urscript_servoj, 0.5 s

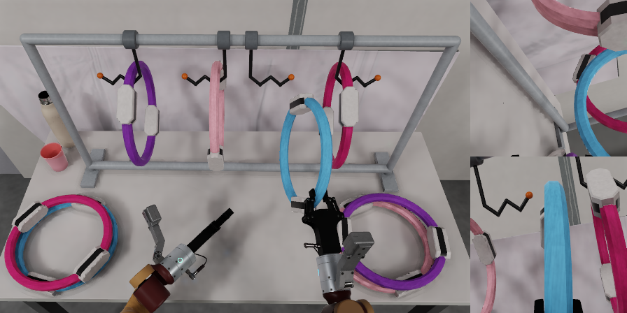R joints -16 7 -6 -125 16 0 -4, 467 -189 272, 97 7 22, 12 -97 -20, 22. L joints -3 26 23 -103 -93 15 4, 500 26 115, 75 -65 -13, -16 -37 91, 55. Camera 1 1 1008, 62 -1 -79, -2 -100 -1
servoj([-0.2855, 0.1285, -0.1040, -2.1757, 0.2722, -0.0054, -0.0699]) # right
rq_move(175) # right
servoj([-0.0492, 0.4480, 0.4027, -1.7922, -1.6250, 0.2615, 0.0640]) # left
rq_move(54) # left

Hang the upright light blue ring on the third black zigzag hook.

servoj([0.2061, 0.1068, -0.1599, -2.1085, 0.3423, 0.5755, -0.3127]) # right
rq_move(255) # right
servoj([0.0058, 0.7505, 0.2315, -2.0200, -1.6060, 0.3584, 0.4506]) # left
rq_move(52) # left
